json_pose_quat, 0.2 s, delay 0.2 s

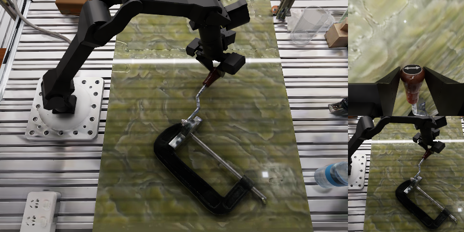R 491 100 58, 26 -20 -94, 68 -65 33, 39. Camera 354 -316 709, 0 37 -93, 100 -1 -1
{"arm": {"position": [0.491, 0.100, 0.058], "rotation": [0.148, 0.905, 0.390, 0.082], "gripper": 0.039}}

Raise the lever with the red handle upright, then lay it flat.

{"arm": {"position": [0.492, 0.101, 0.048], "rotation": [0.150, 0.902, 0.398, 0.074], "gripper": 0.036}}
